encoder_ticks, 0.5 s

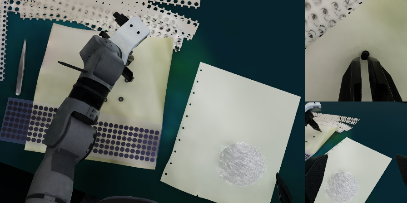R joints 22 -20 -68 -36 32 43 74, 166 -275 175, 88 40 -26, 40 -92 -6, 82. L joints -78 10 -26 62 4 60 -43, 397 59 24, 28 -24 -93, -64 -77 0, 8. Camera 103 -18 960, 21 2 -98, 8 -100 0
2302,1818,1277,1643,2408,2538,2888,82,1166,2167,1753,2758,2094,2725,1559,8

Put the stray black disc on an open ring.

2302,1818,1277,1643,2408,2538,2888,82,1164,2155,1756,2788,2090,2700,1574,0
